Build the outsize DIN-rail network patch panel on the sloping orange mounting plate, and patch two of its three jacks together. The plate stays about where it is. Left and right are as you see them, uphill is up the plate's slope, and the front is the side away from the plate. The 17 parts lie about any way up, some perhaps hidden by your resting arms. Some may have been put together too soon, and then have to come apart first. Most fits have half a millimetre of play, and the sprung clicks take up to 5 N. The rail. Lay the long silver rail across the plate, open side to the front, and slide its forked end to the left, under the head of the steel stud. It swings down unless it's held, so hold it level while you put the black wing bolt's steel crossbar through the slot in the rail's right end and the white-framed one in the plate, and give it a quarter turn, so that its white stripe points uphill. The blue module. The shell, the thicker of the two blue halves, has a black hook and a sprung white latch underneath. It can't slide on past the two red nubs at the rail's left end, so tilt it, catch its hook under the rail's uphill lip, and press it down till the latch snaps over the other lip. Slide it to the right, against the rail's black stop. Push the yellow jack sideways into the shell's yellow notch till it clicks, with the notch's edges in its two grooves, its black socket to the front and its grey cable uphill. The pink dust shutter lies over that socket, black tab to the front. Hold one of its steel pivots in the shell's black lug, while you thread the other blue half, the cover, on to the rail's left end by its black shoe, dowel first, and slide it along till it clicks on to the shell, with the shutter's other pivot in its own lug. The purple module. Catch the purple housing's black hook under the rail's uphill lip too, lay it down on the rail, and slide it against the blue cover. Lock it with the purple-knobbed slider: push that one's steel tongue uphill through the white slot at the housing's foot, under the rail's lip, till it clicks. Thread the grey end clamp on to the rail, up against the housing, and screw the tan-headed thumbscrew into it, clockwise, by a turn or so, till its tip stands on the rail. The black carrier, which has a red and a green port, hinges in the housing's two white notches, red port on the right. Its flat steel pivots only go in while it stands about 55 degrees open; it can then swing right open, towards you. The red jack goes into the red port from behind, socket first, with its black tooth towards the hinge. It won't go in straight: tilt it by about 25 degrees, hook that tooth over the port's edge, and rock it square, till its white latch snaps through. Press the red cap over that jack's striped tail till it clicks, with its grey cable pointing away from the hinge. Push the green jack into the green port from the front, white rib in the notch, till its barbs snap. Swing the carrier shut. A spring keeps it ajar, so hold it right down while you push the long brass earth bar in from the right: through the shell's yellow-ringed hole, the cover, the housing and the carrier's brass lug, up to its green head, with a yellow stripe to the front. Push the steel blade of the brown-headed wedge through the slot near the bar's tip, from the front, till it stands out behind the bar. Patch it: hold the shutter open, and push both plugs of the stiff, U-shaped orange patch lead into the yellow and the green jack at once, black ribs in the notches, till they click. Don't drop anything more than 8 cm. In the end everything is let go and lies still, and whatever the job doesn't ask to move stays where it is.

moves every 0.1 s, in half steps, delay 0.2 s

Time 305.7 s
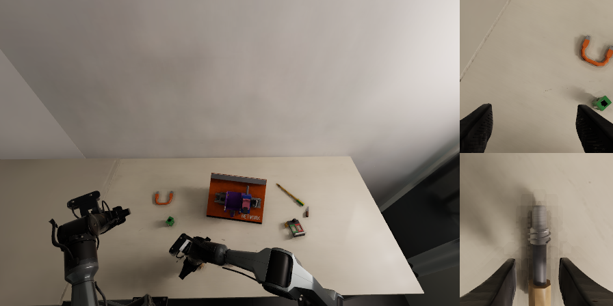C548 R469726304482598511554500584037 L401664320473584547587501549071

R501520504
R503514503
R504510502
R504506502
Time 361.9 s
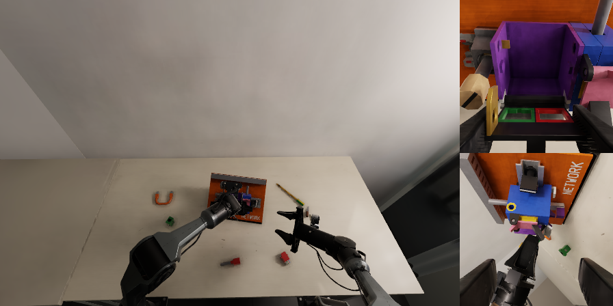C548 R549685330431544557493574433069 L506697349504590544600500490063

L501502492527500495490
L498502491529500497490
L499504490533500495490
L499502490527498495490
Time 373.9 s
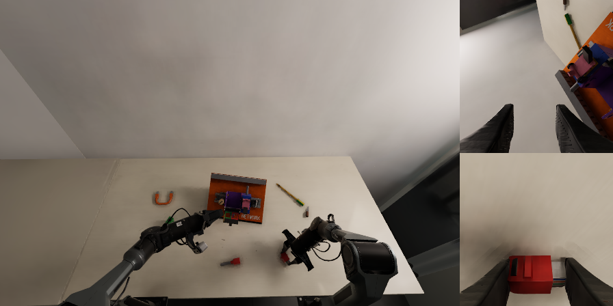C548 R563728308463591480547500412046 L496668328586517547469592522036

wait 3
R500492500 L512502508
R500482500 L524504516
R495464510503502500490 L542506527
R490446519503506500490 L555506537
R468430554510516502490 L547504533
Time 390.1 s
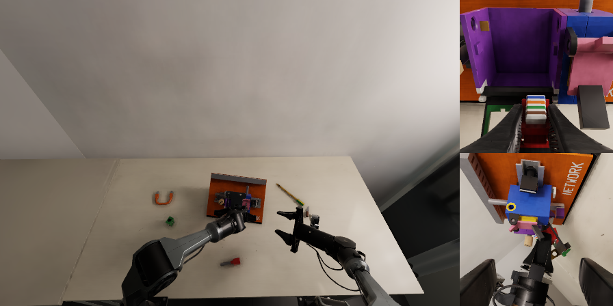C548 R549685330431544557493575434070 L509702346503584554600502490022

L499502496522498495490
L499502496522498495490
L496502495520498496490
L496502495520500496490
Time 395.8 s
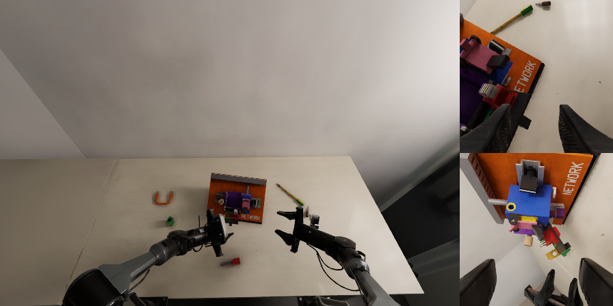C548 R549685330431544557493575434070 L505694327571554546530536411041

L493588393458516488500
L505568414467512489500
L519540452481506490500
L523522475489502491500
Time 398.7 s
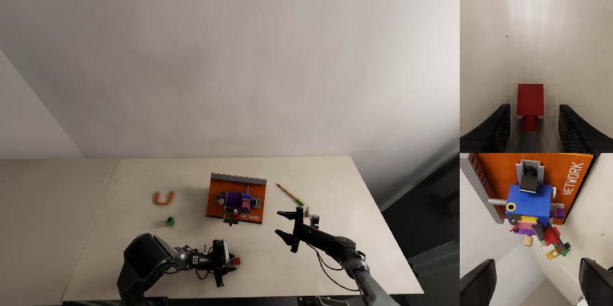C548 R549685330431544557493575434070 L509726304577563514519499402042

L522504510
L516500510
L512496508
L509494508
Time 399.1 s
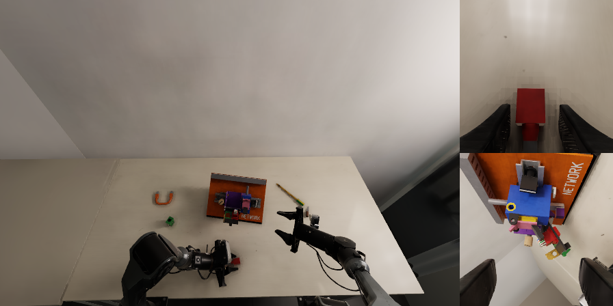C548 R549685330431544557493575434070 L511728304577563514519499402042

L509494508
L508494509
L507496508
L505496506
L503498503
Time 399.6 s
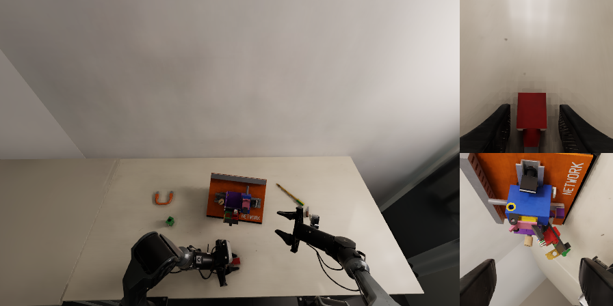C548 R549685330431544557493575434070 L512728304577562515519500402042

hold
hold
hold
L500500500499500498460
L500500500499500498460
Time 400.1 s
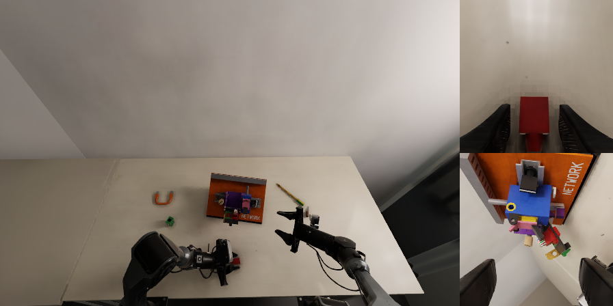C548 R549685330431544557493575434070 L513728305577562515519500402042

L500500500500500500473
L500500500500500500479
L500500500500500500479
L498500501500500500479
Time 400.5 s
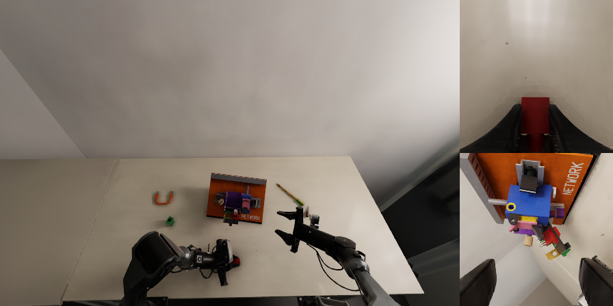C548 R549685330431544557493575434070 L513728305578561515519500402022

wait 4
L500490500
L502482499
L504458507500498500490
L504438517502494499490
L512408548505480493490
L519388574505468488490
L519366589504458480490
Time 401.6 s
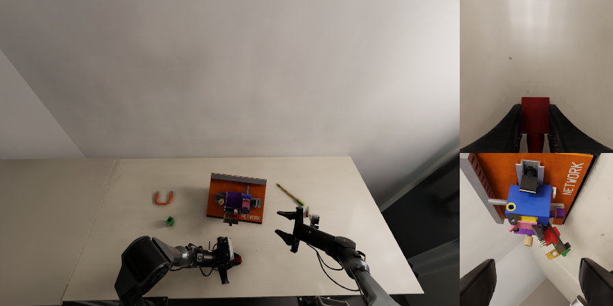C548 R549685330431544557493575434070 L514722305578560515519500402022

L517352593502452475490
L507354594499450477490
L501362594496448480490
L507392597493450492490
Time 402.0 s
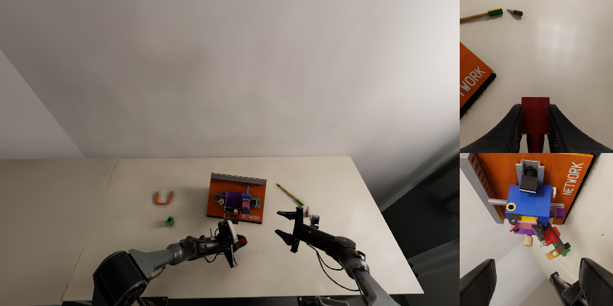C548 R549685330431544557493575434070 L518703318580552531535502407022

L517418599493452501490
L491464606487440525490
L461504608480430544490
L442520589468424546490
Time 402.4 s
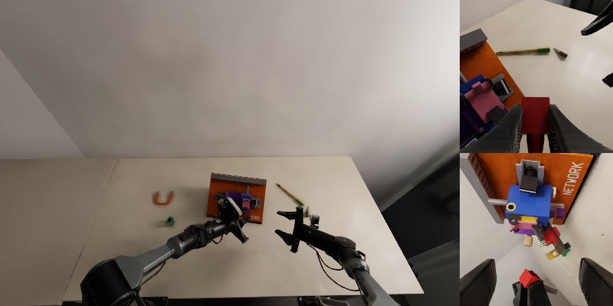C548 R549685330431544557493575434070 L521681337570546554562498422022

L443516562462424538490
L453512522456426525490
L458512497455426518490
L468540475456432507490
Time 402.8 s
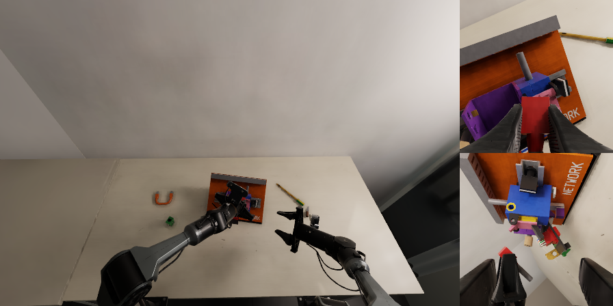C548 R549685330431544557493575434070 L515682351537564567585505448022

L476566463460440500490
L484566469475460498490
L490552479485476497490
L492528488492488499490
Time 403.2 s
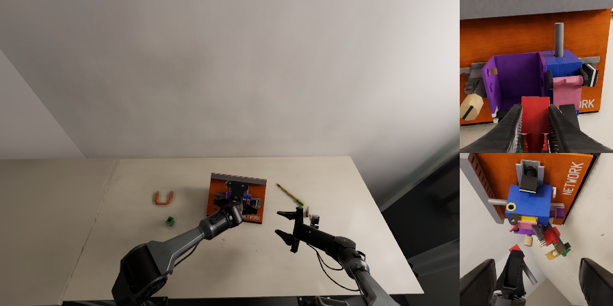C548 R549685330431544557493575434070 L510688349508581558599502483022

L492516491496494501490
L493510492
L493508492
L495506494
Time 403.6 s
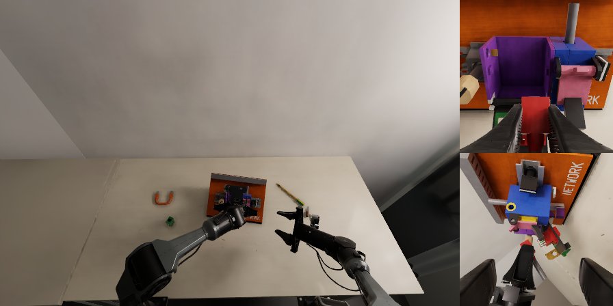C548 R549685330431544557493575434070 L510692348506583556599500490022

L496506493
L496504493
L496502495
hold
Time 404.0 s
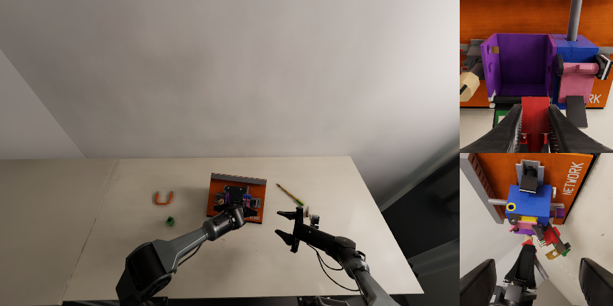C548 R549685330431544557493575434070 L510693347505583555600500490022

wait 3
L497502500498498501490
L497506500496498501490
L499508498
L500510500
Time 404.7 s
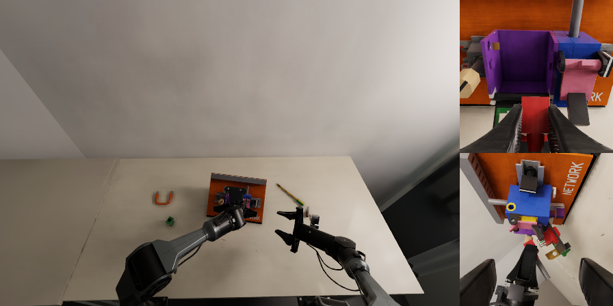C548 R549685330431544557493575434070 L509693347504584555600501491022

L501508502
L500510500
L502510499
L502510499
L503510500
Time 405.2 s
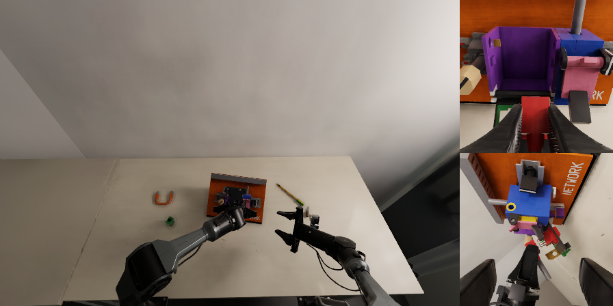C548 R549685330431544557493575434070 L509693346504584554600501491022

L503510500
L503508500
L506506500
L507508502
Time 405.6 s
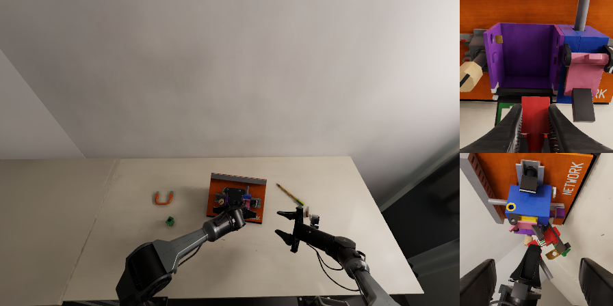C548 R549685330431544557493575434070 L508694346503585553600501492022

L507510502
L507510502
L507508502
L507506502
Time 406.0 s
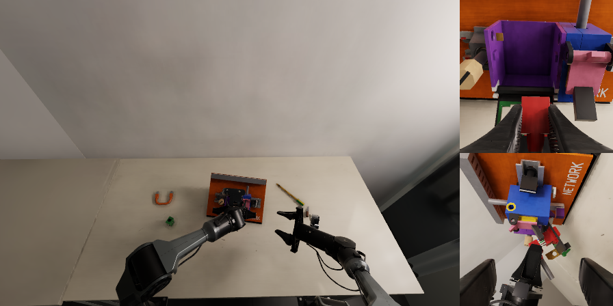C548 R549685330431544557493575434070 L508695345503585553600501493022

L507506502
L507508502
L507508502
L505506503
L504506502
L501504502
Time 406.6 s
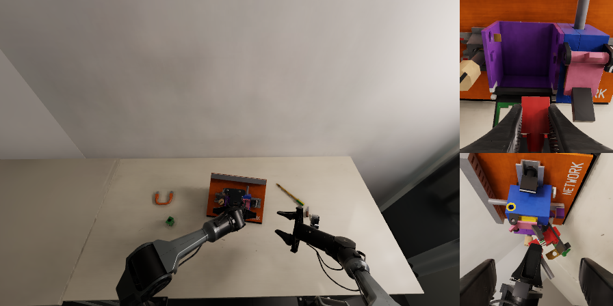C548 R549685330431544557493575434070 L509695346504584553600501492022

hold
hold
hold
hold
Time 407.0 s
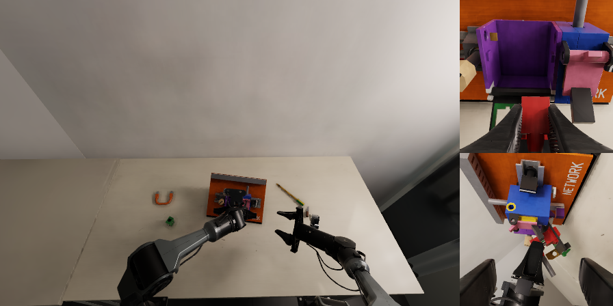C548 R549685330431544557493575434070 L509696346504585553600501491022

L499500498
L499504498
L499510498
L500514497
L500514497
L500510497
L500506497
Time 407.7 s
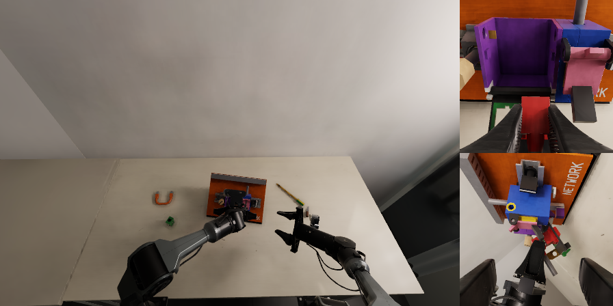C548 R549685330431544557493575434070 L509697346504584553600501491022

L500504500
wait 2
L500502500500498500517
L500502500500498500517
L500502500500498500514
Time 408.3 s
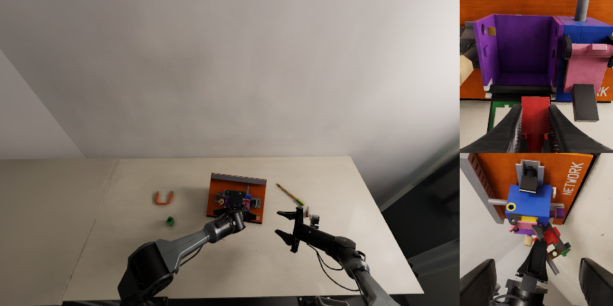C548 R549685330431544557493575434070 L509698345504584553600501491022

hold
hold
hold
hold
